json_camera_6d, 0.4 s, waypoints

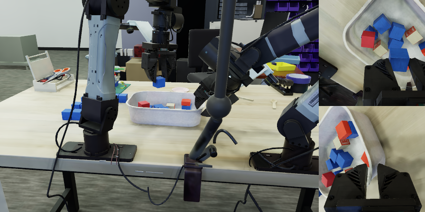R 132 13 786, -25 44 86, 61 76 -21, 17. L -5 -97 844, -7 95 31, 82 -12 56, 30. Camera 349, 0 -93 -36
{"right": {"position": [0.132, 0.013, 0.786], "rotation": [0.753, -0.472, 0.459, 0.609, 0.764, -0.212], "gripper": 0.017}, "left": {"position": [-0.005, -0.097, 0.844], "rotation": [-0.570, -0.296, 0.767, 0.819, -0.121, 0.562], "gripper": 0.030}}

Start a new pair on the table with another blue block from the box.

{"right": {"position": [0.132, 0.013, 0.786], "rotation": [0.752, -0.471, 0.461, 0.609, 0.764, -0.212], "gripper": 0.016}, "left": {"position": [-0.101, -0.109, 0.901], "rotation": [-0.178, -0.344, 0.922, 0.979, 0.036, 0.203], "gripper": 0.018}}
